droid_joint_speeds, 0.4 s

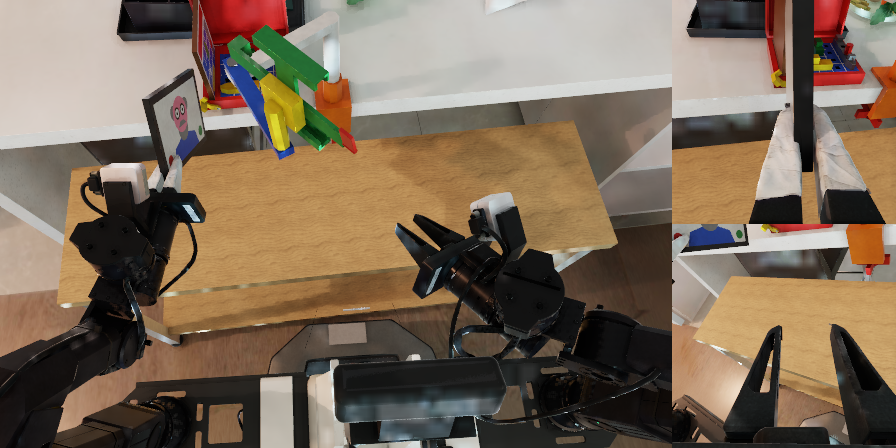R joints 62 80 -40 -21 -23 34, 218 -54 162, 77 57 -28, 45 -80 -40, 32. L joints -16 87 -19 -57 10 -8, 341 261 140, 99 -11 -12, -10 -99 8, 9. Camera 6 55 705, 38 -3 -93, -6 -100 0

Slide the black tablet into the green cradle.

[-0.01, 0.18, -0.17, 0.27, 0.04, 0.56, 0.67, -0.48, 0.07, 0.11, 0.07, 0.43, 0.28, 1.00]
